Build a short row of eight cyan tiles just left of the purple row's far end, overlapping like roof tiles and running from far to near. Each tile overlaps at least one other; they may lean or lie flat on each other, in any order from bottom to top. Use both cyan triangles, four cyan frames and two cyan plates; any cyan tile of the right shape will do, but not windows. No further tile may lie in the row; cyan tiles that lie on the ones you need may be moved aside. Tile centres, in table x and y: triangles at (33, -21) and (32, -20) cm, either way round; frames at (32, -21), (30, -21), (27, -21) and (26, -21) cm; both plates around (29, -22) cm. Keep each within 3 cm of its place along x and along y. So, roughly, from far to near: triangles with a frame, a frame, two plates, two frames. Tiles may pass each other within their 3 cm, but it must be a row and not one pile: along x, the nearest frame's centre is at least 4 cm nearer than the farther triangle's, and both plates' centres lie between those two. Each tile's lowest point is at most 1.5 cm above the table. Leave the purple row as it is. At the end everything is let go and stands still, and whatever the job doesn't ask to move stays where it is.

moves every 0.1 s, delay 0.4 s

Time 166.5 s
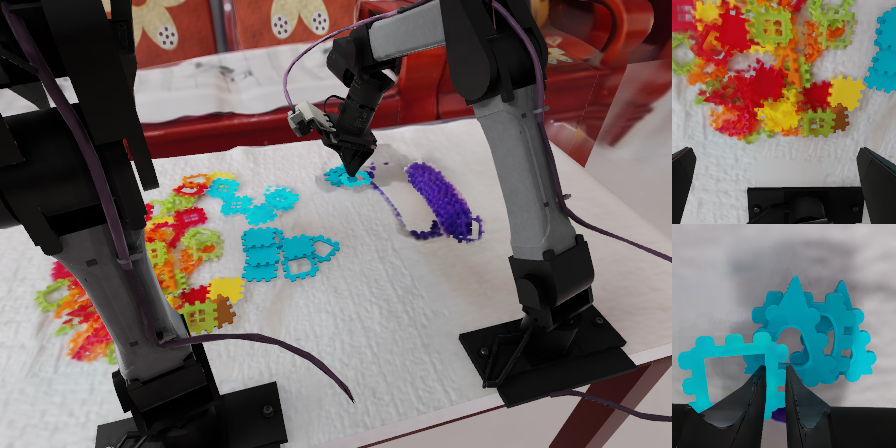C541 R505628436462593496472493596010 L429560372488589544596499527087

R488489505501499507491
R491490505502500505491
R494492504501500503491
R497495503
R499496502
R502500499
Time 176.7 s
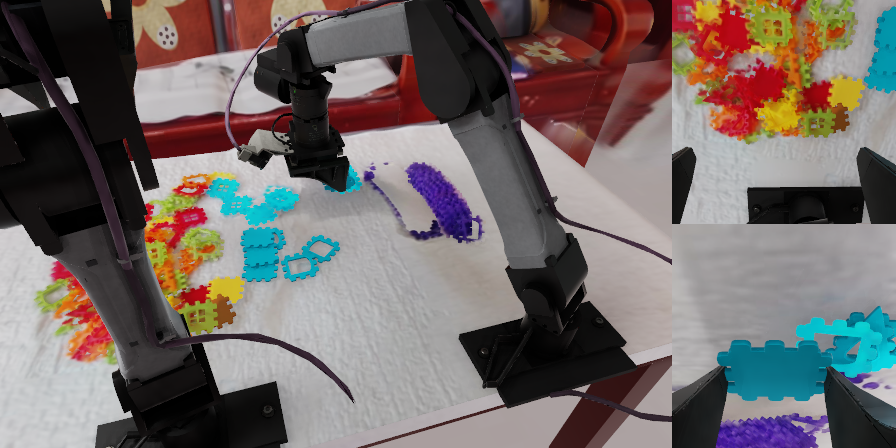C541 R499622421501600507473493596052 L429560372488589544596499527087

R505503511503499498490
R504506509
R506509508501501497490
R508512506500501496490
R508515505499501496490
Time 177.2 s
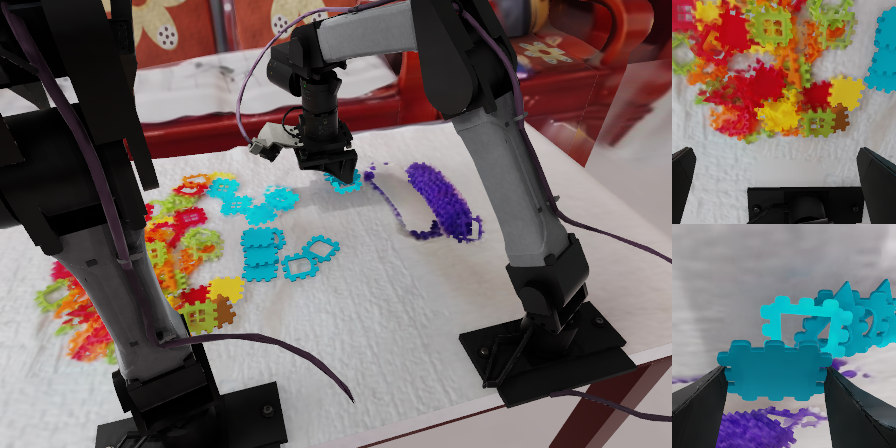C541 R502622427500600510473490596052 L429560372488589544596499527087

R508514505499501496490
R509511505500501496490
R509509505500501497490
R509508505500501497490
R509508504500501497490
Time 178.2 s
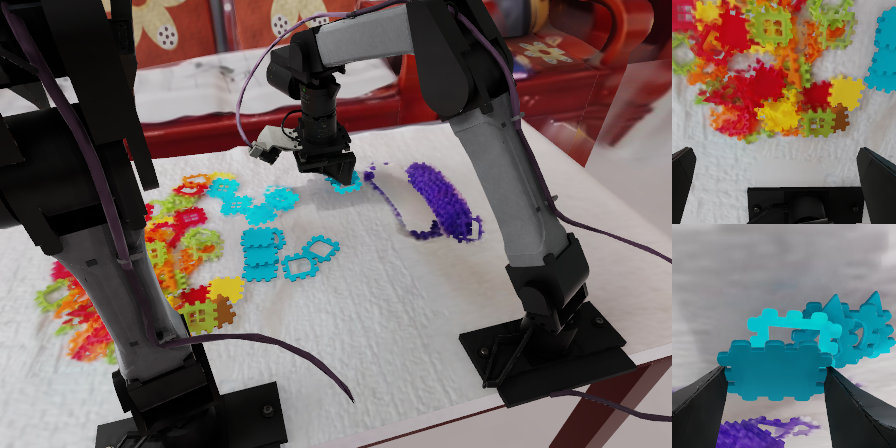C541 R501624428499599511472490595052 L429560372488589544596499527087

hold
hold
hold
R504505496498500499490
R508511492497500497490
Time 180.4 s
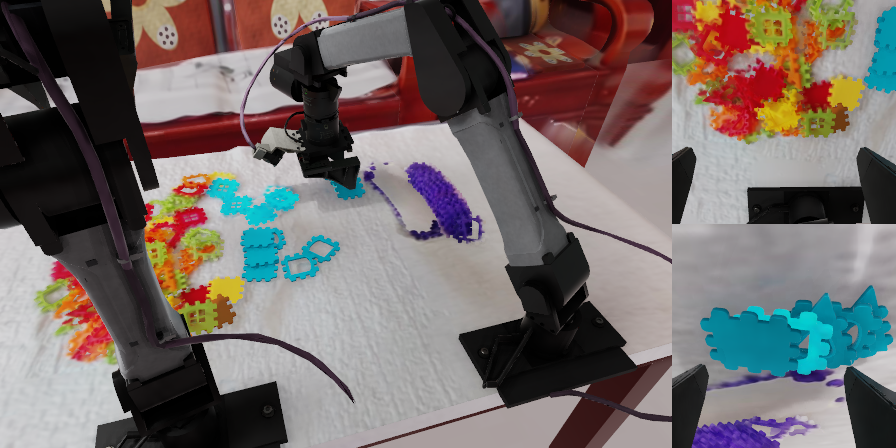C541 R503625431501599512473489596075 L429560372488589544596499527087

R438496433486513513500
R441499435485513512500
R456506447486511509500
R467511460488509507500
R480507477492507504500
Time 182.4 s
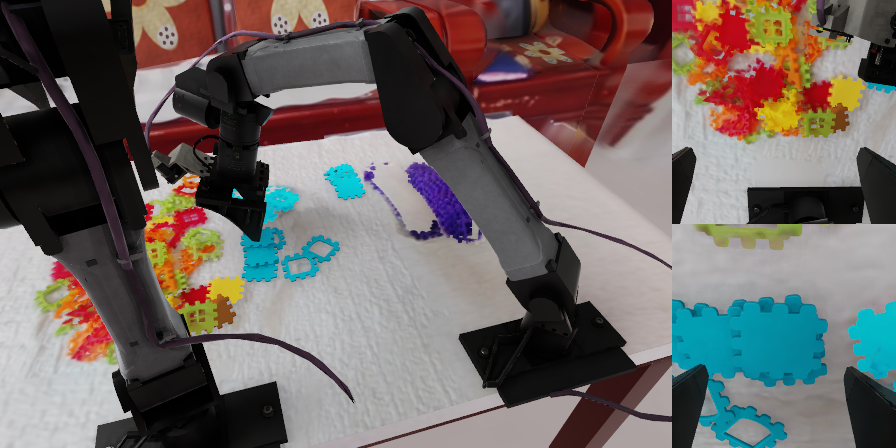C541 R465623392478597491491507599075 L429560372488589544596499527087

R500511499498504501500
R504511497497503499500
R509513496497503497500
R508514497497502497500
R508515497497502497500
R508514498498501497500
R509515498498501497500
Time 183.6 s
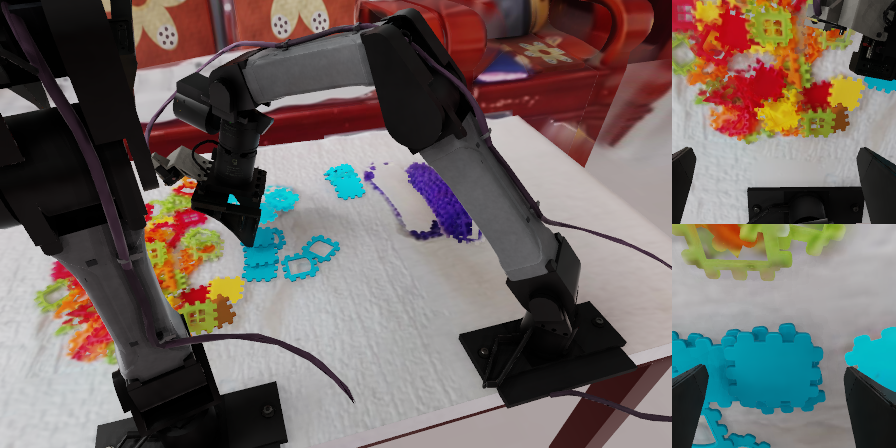C541 R463627392473596491495507600075 L429560372488589544596499527087

R508508498498501497500
R506506498
R504504499
R503503499
hold
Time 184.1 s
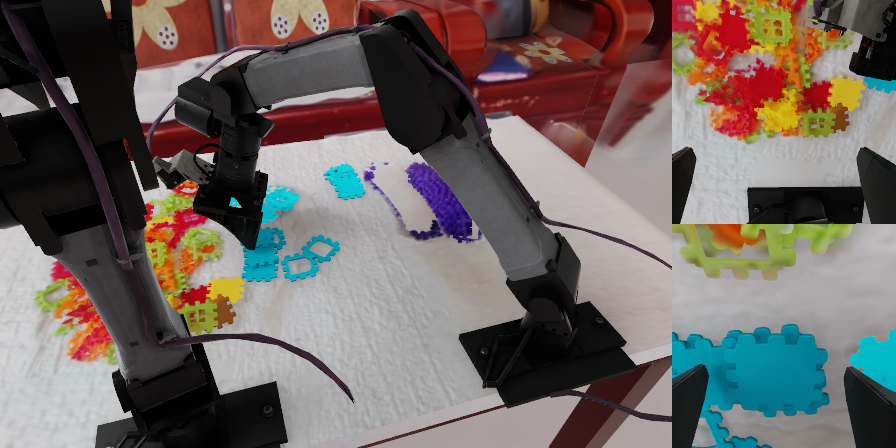C541 R463628392474596491495508600075 L429560372488589544596499527087

hold
hold
R500500501500500500460
R500500501500500500460
R500499501500500500460
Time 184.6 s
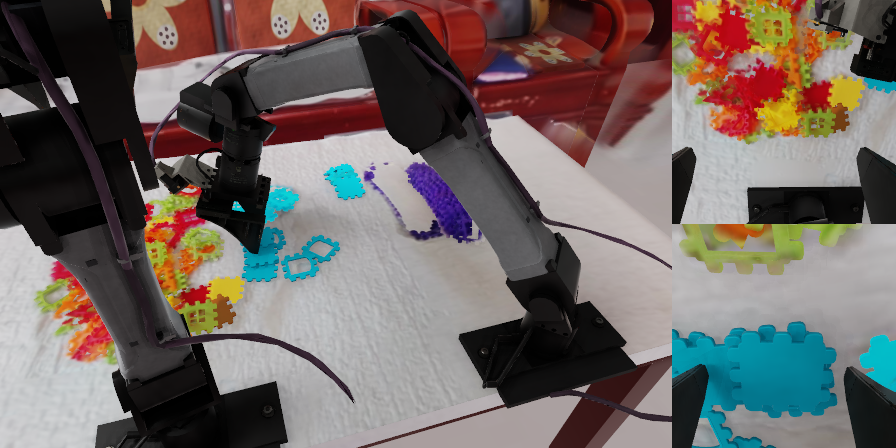C541 R464629391476596490495509599075 L429560372488589544596499527087

R500499501500500500460
R500499501500500500460
R500499501500500500460
R494490503501500502490
R489481505502500504490
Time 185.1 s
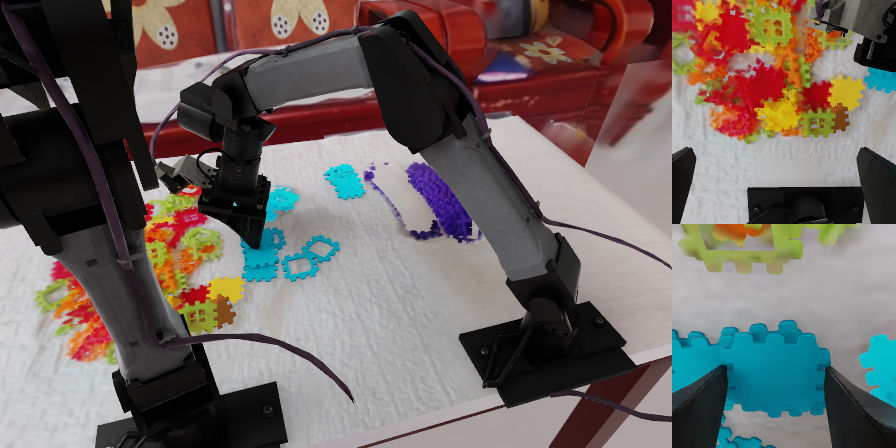C541 R465629391476596490495509599052 L429560372488589544596499527087

R500475513505498504490
R513472520507497504490
R518475519506496503490
R524474523509495503490
R527474525511493504490
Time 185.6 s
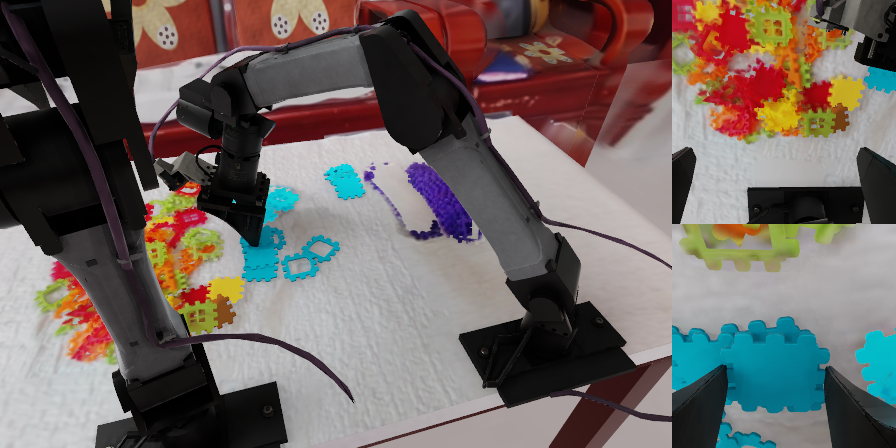C541 R464628391476596490496509599052 L429560372488589544596499527087

R532477529513492504490
R523479524512493504490
R524480525512493503490
R527481527513492502490
R532481529514491502490
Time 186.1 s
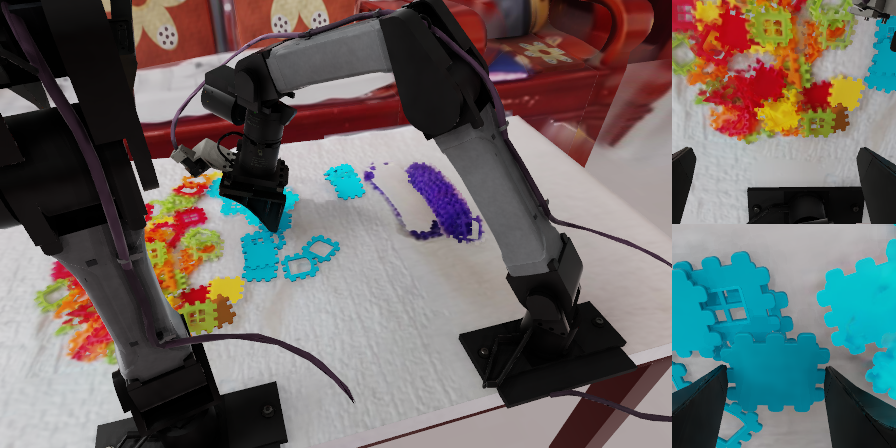C541 R473625399474596493493506600052 L429560372488589544596499527087

R524480525512493502490
R525480526513493502490
R527481527513492502490
R533482528514491501490
R525481524512493501490
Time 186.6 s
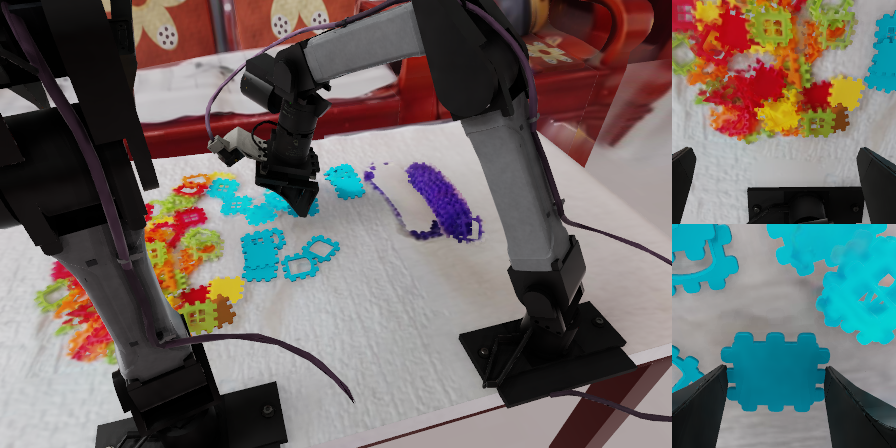C541 R484624408472596500487497599052 L429560372488589544596499527087

R523483522512493500490
R522485522512492500490
R523487520511492500490
R522485520511494500490
R516485516510494500490
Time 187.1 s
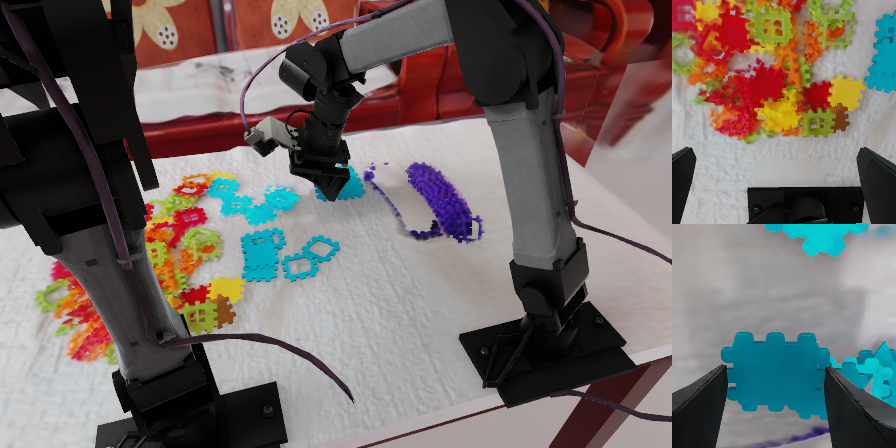C541 R495623417471595507482488598052 L429560372488589544596499527087

R510488511508495500490
R506492508507496500490
R505494506506497499490
R504495505505498499490
R504496506504498499490
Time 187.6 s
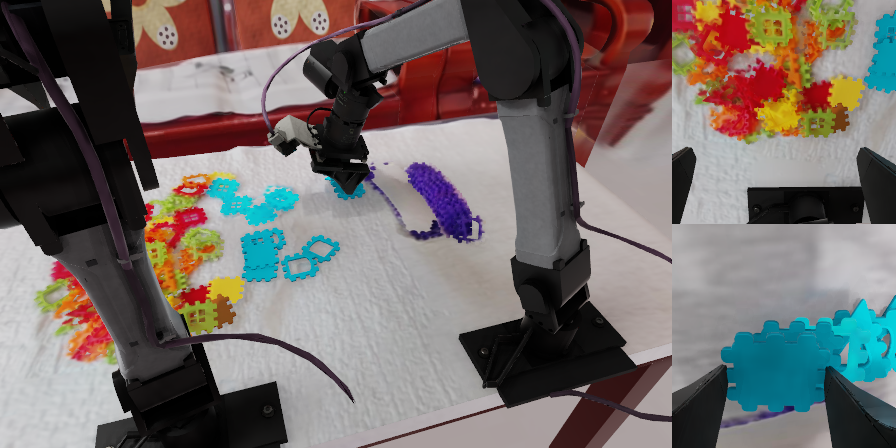C541 R502624423471595511476481595052 L429560372488589544596499527087

R505498506504499499490
R505500505504499499490
R505500503503499498490
R504498502503499498490
R504497503503499498490
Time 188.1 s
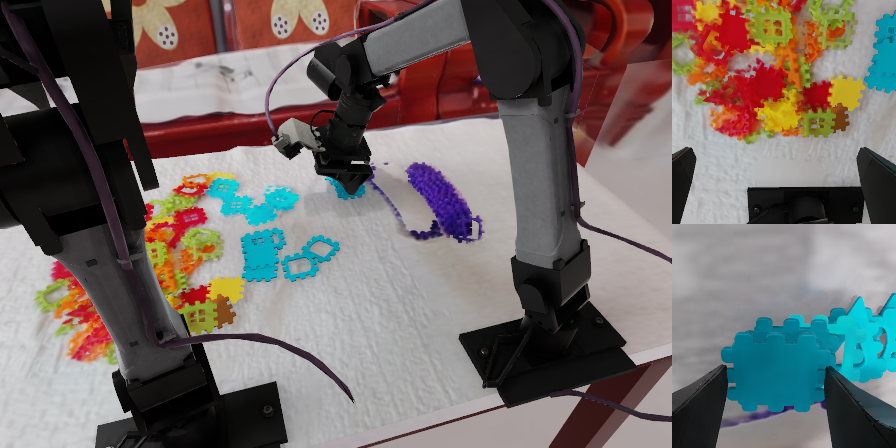C541 R503625424470595512474480594052 L429560372488589544596499527087

R504497503503499498490
R504497503503499498490
R504497503503499498490
R503497502
R502497501
R501496501
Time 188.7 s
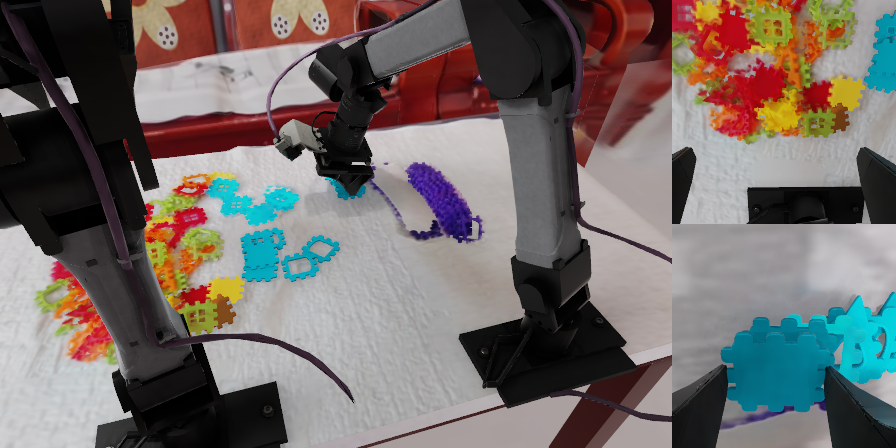C541 R503626425470594513474479594052 L429560372488589544596499527087

R499496501
R498495501
R498495501
R498495501
R499498500
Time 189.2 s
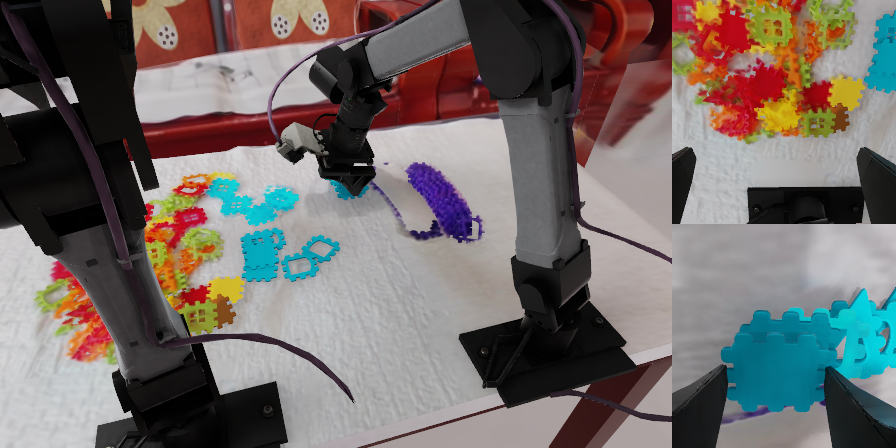C541 R505627425472595514473478594052 L429560372488589544596499527087

R499501499500500501490
R498503499
R497505500
R498505500499500500524
R498504501499500500524
R498505500499500500520
R499505500
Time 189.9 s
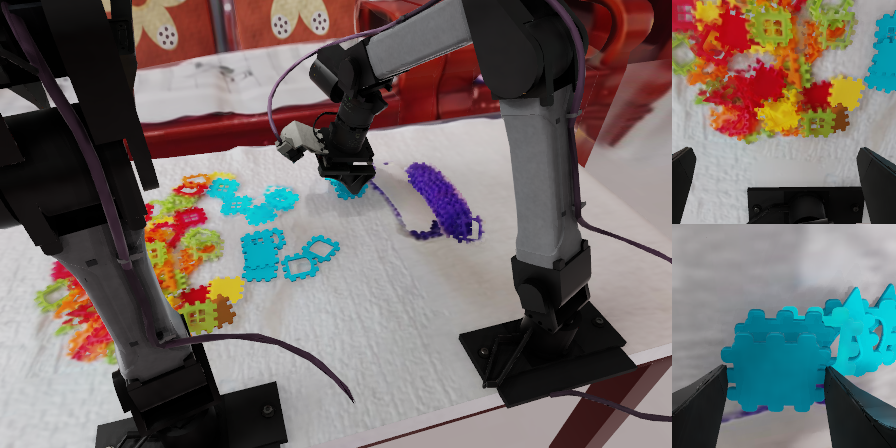C541 R505626426471595515473477593052 L429560372488589544596499527087

R499505500
R499505499
R499505499
R495498504500500501500
R491491509502501503500
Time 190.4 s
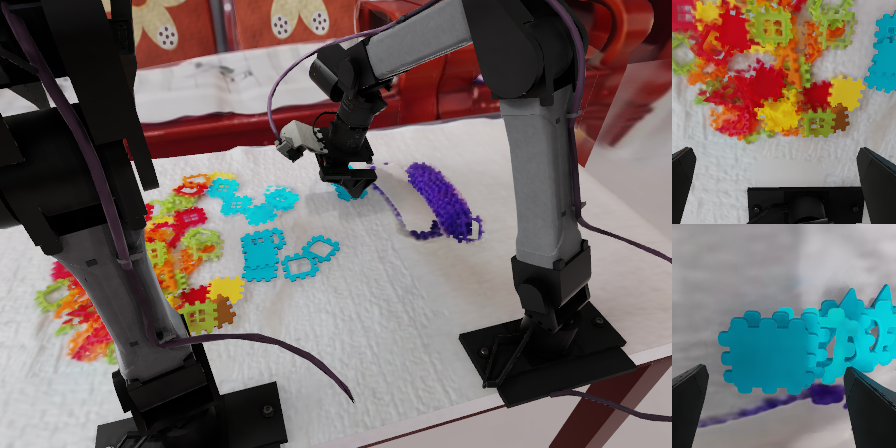C541 R504626426471594516473476593074 L429560372488589544596499527087

R489483500501501501500
R487476489500501499500
R482483466498502494500
R474487449498502492500
R470489440499503490500
R472489439499506489500
R473489441500508489500
R472493443500509489500
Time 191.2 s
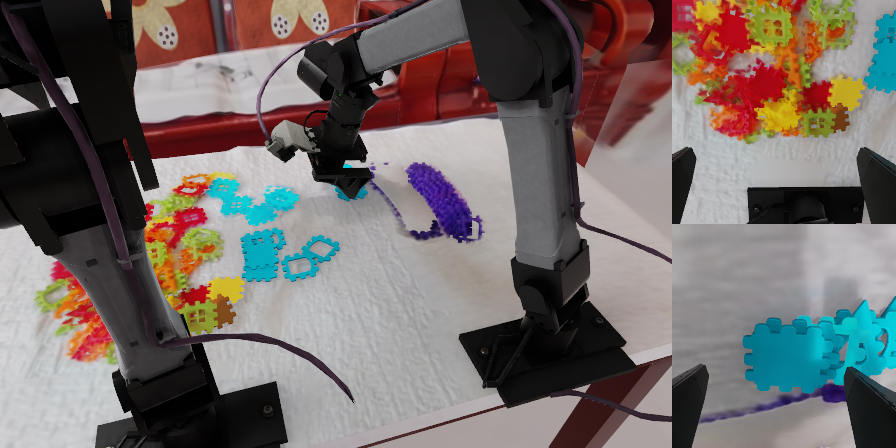C541 R501624419476596512470481594074 L429560372488589544596499527087

R474502444499509488500
R477508444498509487500
R483512460499509490500
R487514474501508494500
R494510490501507497500
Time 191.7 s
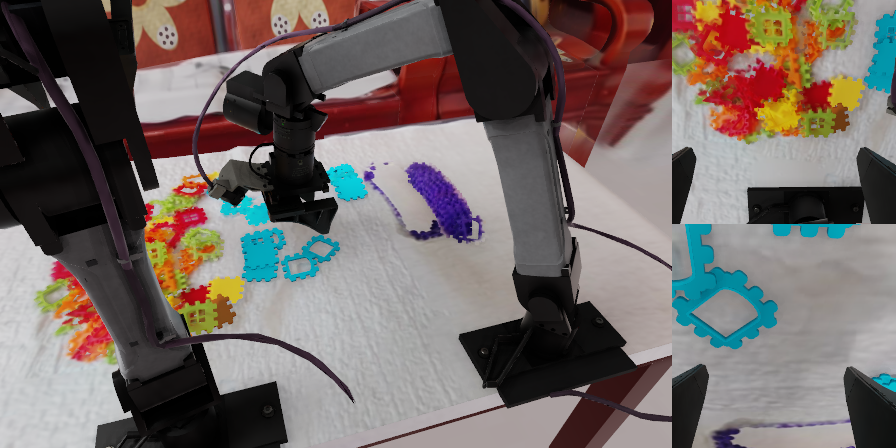C541 R489621391492599507466491594074 L429560372488589544596499527087

R498505497502505498500
R498501500502503499500
R498501500
hold
hold
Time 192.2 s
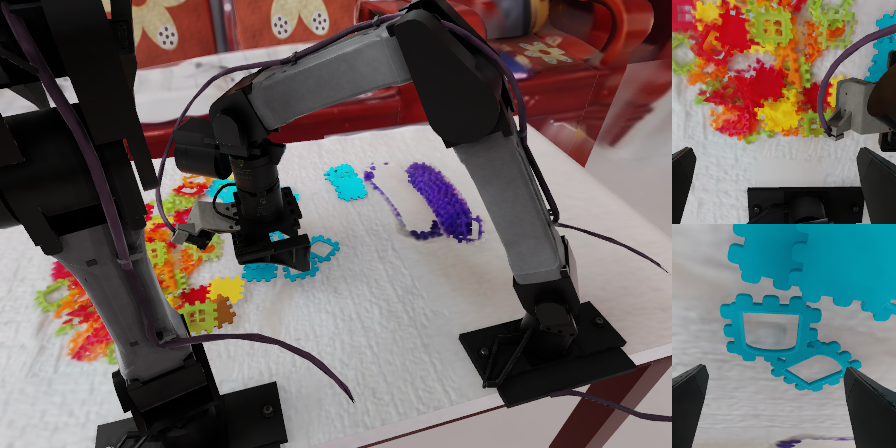C541 R484625377503600504471497596074 L429560372488589544596499527087

R498501499
hold
hold
hold
hold
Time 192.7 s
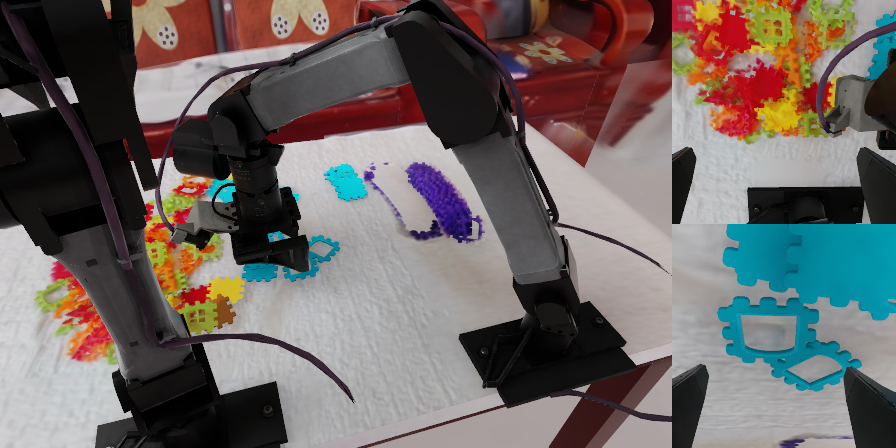C541 R484626377504600505473496596074 L429560372488589544596499527087

hold
R500505499
R500509498
R502511497500499501500
R503510497
R507511497
R506510498
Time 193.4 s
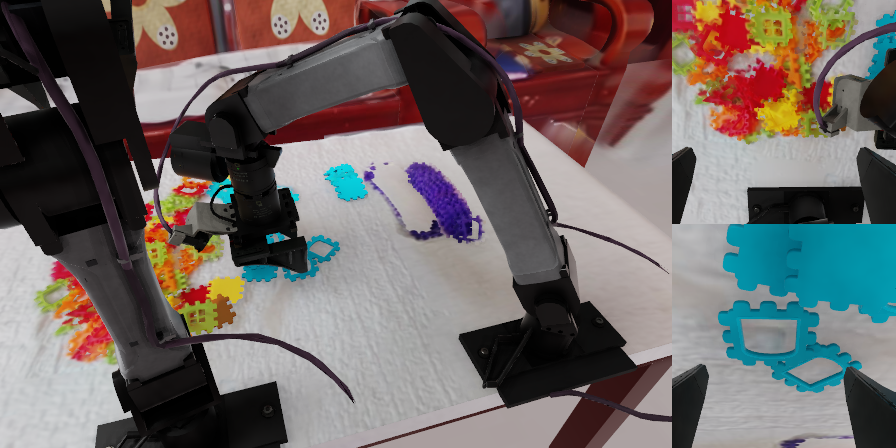C541 R483626377504600506473495596074 L429560372488589544596499527087

R506512498
R506512498
R507512497
R506509497
R507508497
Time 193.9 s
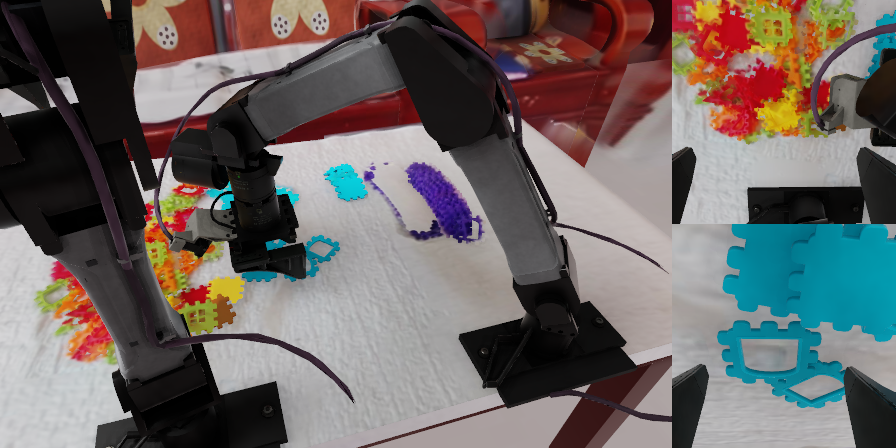C541 R482629377502600506473494596074 L429560372488589544596499527087

R507508498
R507507498
R506507498
R505505498
R502503499
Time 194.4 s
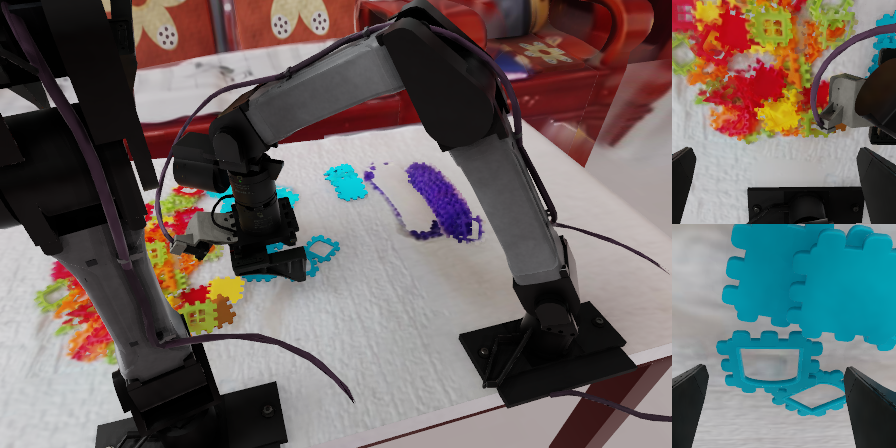C541 R482630377502600507473494596074 L429560372488589544596499527087

R502502499
hold
hold
hold
R499500500
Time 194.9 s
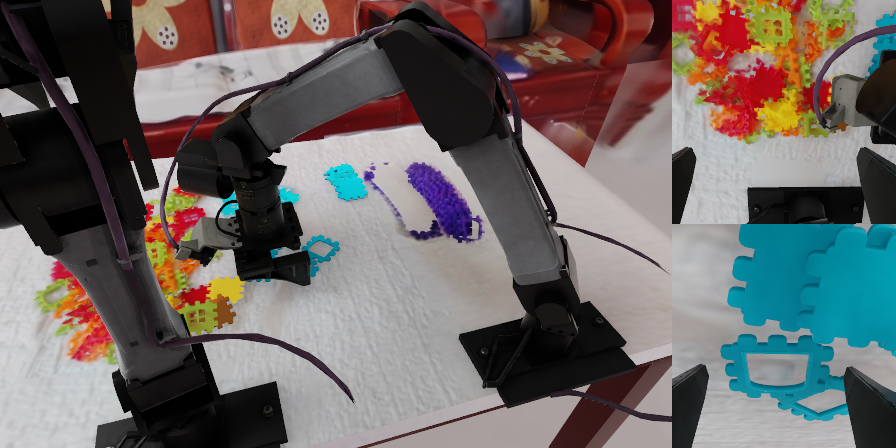C541 R484632376503600506473495596074 L429560372488589544596499527087

R499500499
R499500499500500500460
R499500499500500500460
R499500500500500500460
R499500500500500500460
R499500500500500500460
R499500500500500500460
R493491502500500502490
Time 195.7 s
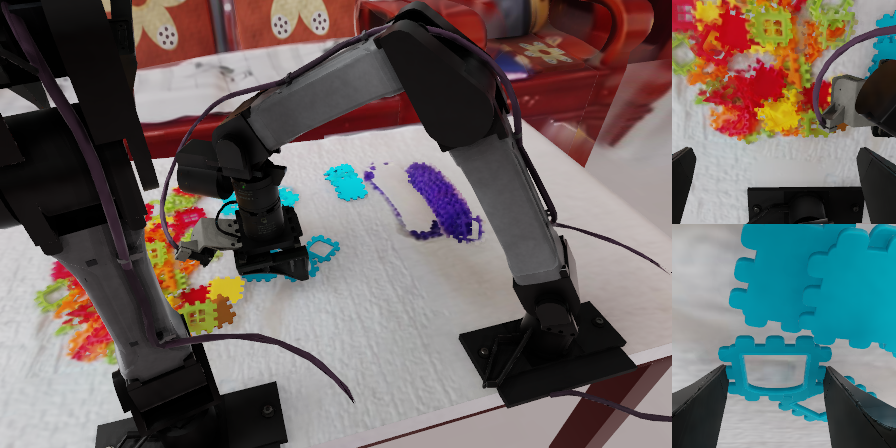C541 R484632376503600506473495596051 L429560372488589544596499527087

R488483503501500504490
R495474516502500505490
R505469527504500505490
R514471537505499504490
R517471546507499506490
R520473546507499506490
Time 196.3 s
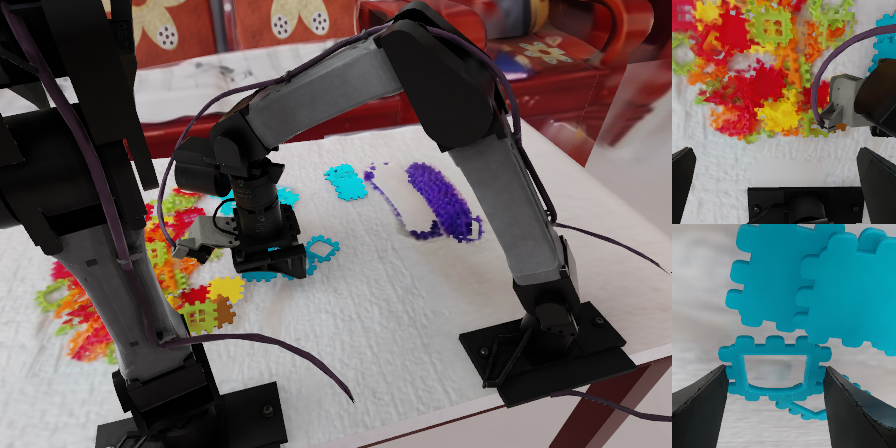C541 R483631376502600506473494596051 L429560372488589544596499527087

R523478544507498505490
R522481544507497505490
R522481544507497505490
R522480544507497505490
R522480544508497504490
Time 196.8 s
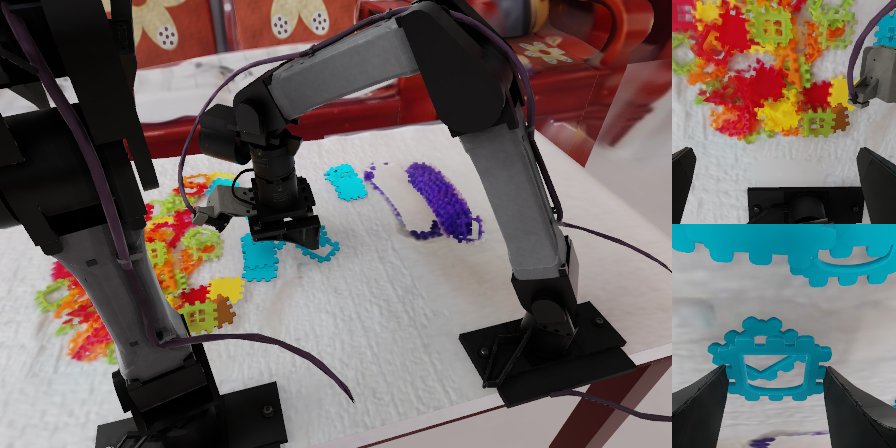C541 R488627388501600509474491596051 L429560372488589544596499527087

R522480543508496504490
R522482541507496504490
R520483536506497503490
R517484531506497503490
R513485525506497503490
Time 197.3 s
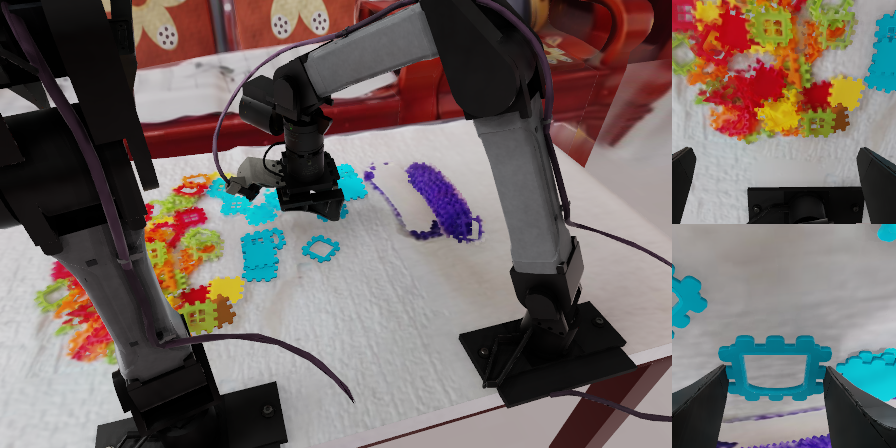C541 R497625406497599516475484596051 L429560372488589544596499527087

R510485520505497503490
R509490514503498502490
R506493510503498502490
R505496507502499502490
R506499505
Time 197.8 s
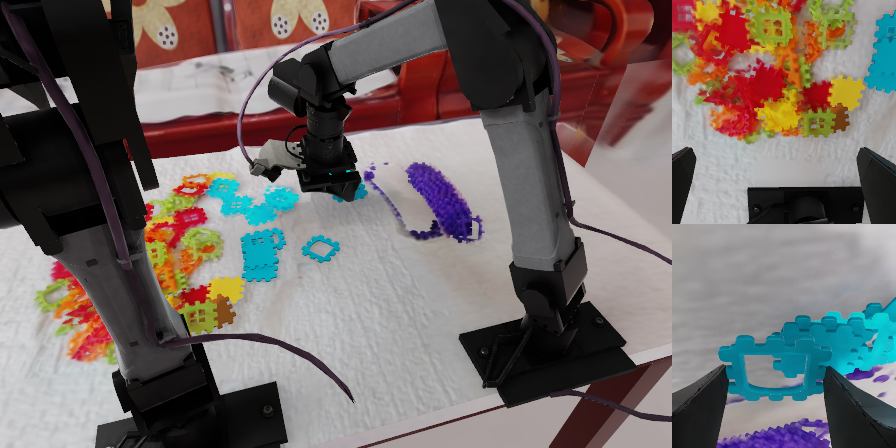C541 R502625418495598520475479595051 L429560372488589544596499527087

R506500505
R505501505
R505502504500500500490
R505500504
R505500503
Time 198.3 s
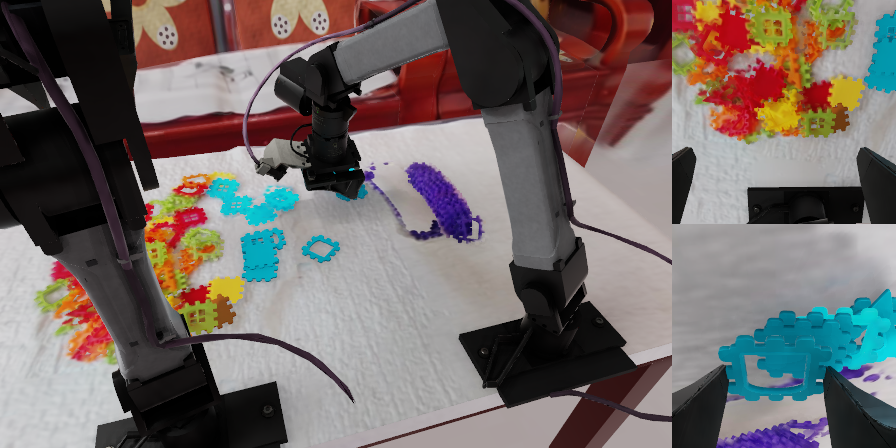C541 R504626421494597521473478594051 L429560372488589544596499527087

R505500503
R505500503
R505500503
R505500503
R504500502
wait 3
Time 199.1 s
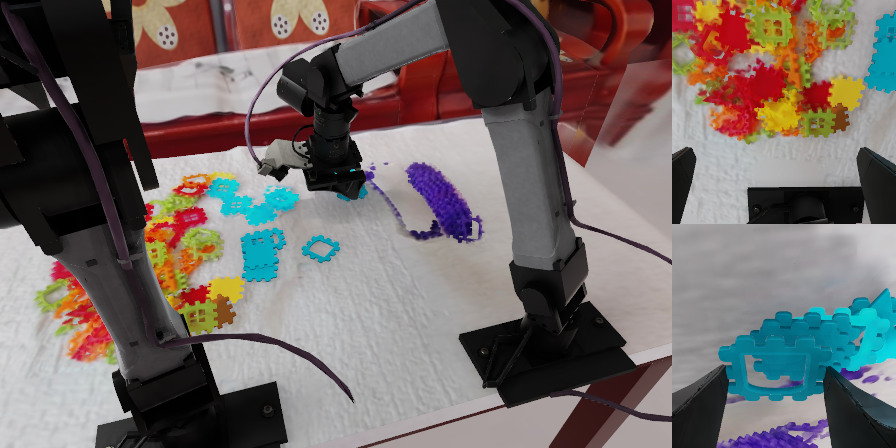C541 R505626422494597522473477594051 L429560372488589544596499527087

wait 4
R499498501
hold
R499498501
R502503499500500499490
R504507497499500499490
R502507499
R499505503500500501490
R497502504501499501524
R498503502500499500524
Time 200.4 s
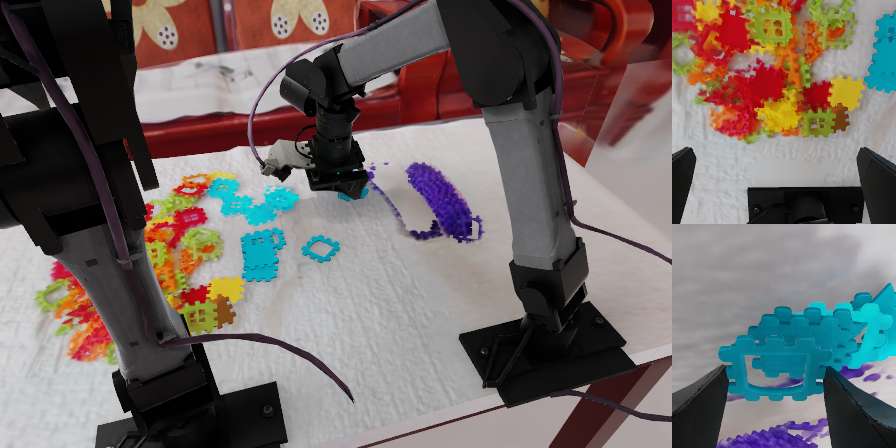C541 R506626422494597522473478594051 L429560372488589544596499527087

R500503500500499499521
R500503500
R500503499
R500503499
R500503498
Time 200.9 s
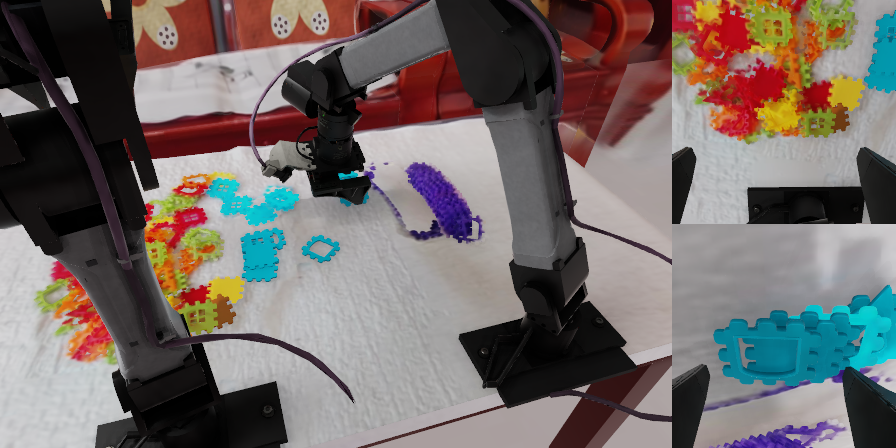C541 R506627423493597523473476593074 L429560372488589544596499527087

R495495503501500501500
R491486508502500503500
R488479496499508504500
R485474483496515504500
R481481467494527506500
R473488455492535507500
R471493447491541507500
R470496446490545507500
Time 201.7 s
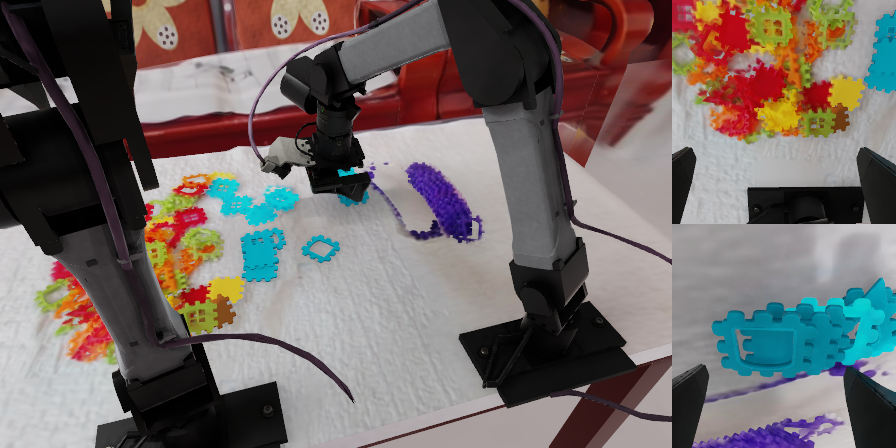C541 R506625422495598521476478594074 L429560372488589544596499527087

R471500446490546506500
R472501446489546504500
R476504457492538504500
R479508468494530504500
R486504481496520503500
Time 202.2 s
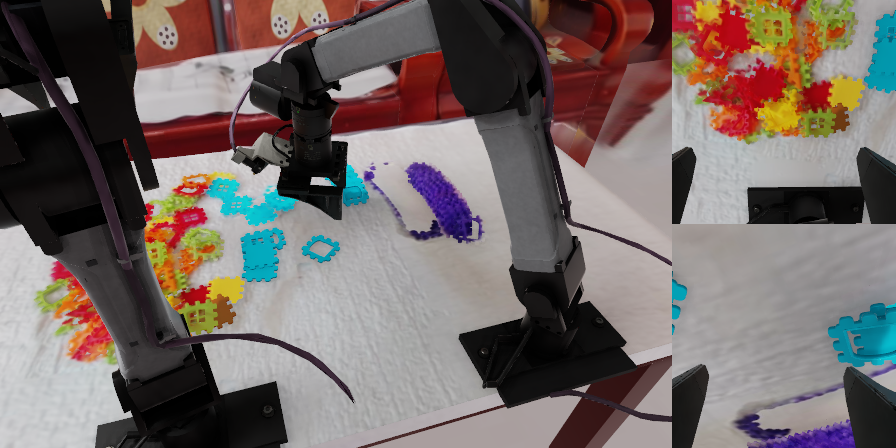C541 R500622406499599513509487599074 L429560372488589544596499527087

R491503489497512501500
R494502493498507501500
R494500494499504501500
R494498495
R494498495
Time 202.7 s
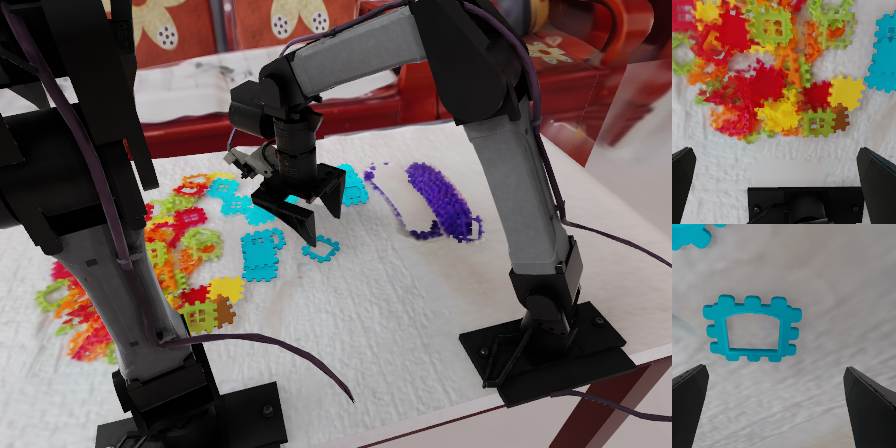C541 R494625391501600504549496587074 L429560372488589544596499527087

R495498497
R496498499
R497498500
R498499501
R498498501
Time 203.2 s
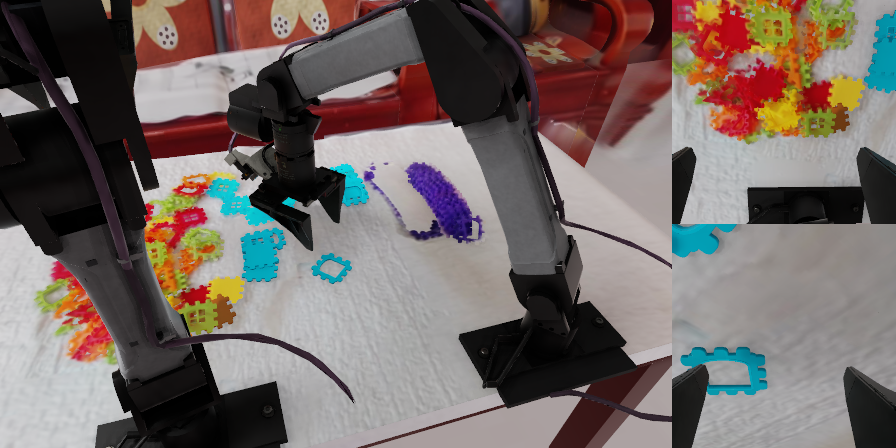C541 R493626389501600503553497584074 L429560372488589544596499527087

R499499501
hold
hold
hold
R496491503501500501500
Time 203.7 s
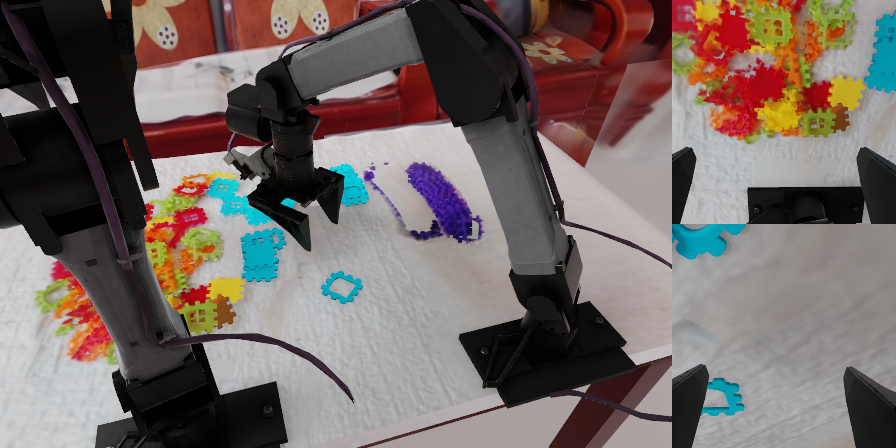C541 R492626389500600502554498584074 L429560372488589544596499527087

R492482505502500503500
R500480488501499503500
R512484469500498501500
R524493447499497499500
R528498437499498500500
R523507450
